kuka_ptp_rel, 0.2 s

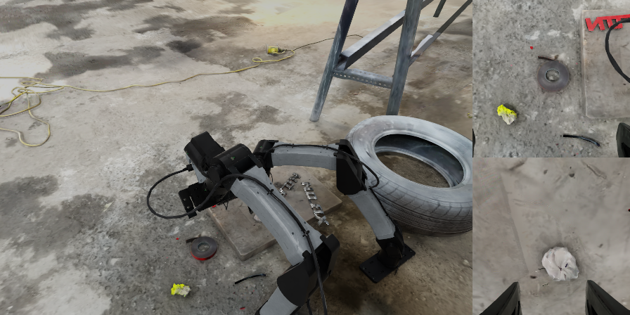R joints 39 129 118 -77 0 47, 350 49 86, 3 2 -100, -15 -99 -3, 47. L joints 12 77 101 -84 6 11, 277 268 309, 50 0 -86, -2 -100 -1, 98. Camera -250 505 916, 66 -41 -63, -53 -85 0

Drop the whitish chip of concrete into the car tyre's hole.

R: PTP_REL {A1 -0.13, A2 0.09, A3 -3.50, A4 3.49, A5 -0.35, A6 -0.44}
R: GRIP(46.7)
L: GRIP(98.2)
